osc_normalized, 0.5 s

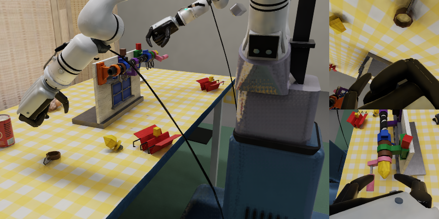R 435 -189 223, -7 71 -70, 100 2 -9, 36, tips -7 71 134, -6 129 141, -14 89 85, -32 88 81, -51 93 79. L 489 340 111, 11 -71 -69, 87 40 -28, 45, tips 14 64 135, 15 129 142, 20 86 84, 37 87 77, 55 94 72. Camera -49 878 391, 36 -86 -35, -92 -39 0

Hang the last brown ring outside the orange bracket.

[0.001, -0.002, 0.000, 0.000, 0.000, 0.000, 0.18, 0.000, 0.000, 0.000, 0.000, 0.000, 0.000, 0.000, 0.000, 0.000, 0.000, 0.000, 0.000, 0.000, 0.000, 0.000, -0.041, 0.192, -0.206, 0.334, -0.123, -0.223, 0.06, 0.000, 0.000, 0.000, 0.000, 0.000, 0.000, 0.000, 0.000, 0.000, 0.000, 0.000, 0.000, 0.000, 0.000, 0.000]
